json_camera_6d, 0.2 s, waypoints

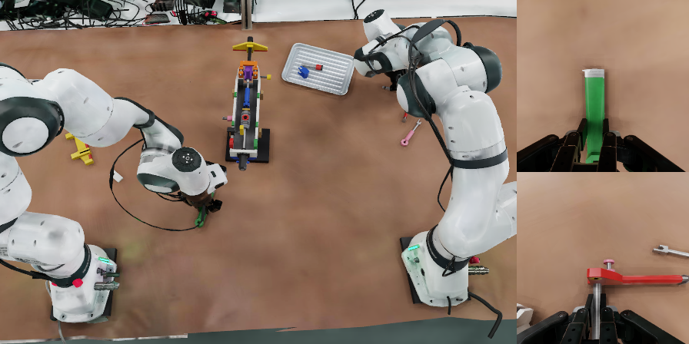R 544 -301 1479, 52 55 65, -39 83 -39, 12. L -176 119 1279, 0 43 90, 96 25 -12, 23. Camera 1221, 0 -43 -90
{"right": {"position": [0.544, -0.301, 1.479], "rotation": [0.756, 0.047, -0.653, -0.393, 0.831, -0.395], "gripper": 0.012}, "left": {"position": [-0.176, 0.119, 1.279], "rotation": [0.278, -0.868, 0.410, 0.961, 0.252, -0.118], "gripper": 0.023}}

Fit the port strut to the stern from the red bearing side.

{"right": {"position": [0.544, -0.307, 1.466], "rotation": [0.758, 0.058, -0.649, -0.396, 0.832, -0.388], "gripper": 0.000}, "left": {"position": [-0.176, 0.119, 1.278], "rotation": [0.278, -0.871, 0.405, 0.961, 0.252, -0.118], "gripper": 0.036}}
